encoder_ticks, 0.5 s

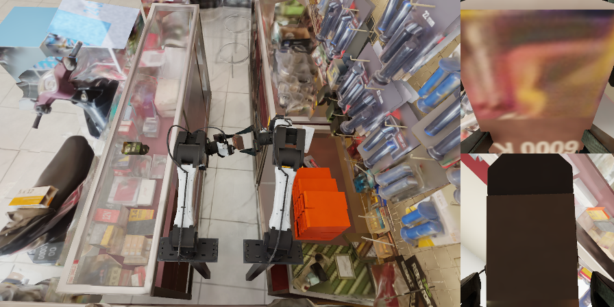R joints -6 150 108 -55 -70 34, 466 -37 168, 4 94 -34, -68 -22 -70, 81. L joints -1 153 70 68 62 58, 489 -10 138, 43 -89 -12, -67 -23 -71, 51. Camera -154 13 1119, 51 0 -86, 2 -100 2
1983,3757,3274,1420,1253,2430,81,2032,3786,2846,2817,2755,2713,51

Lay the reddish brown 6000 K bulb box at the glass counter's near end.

1963,3770,3317,1337,1259,2371,82,2054,3740,2814,2741,2764,2701,36
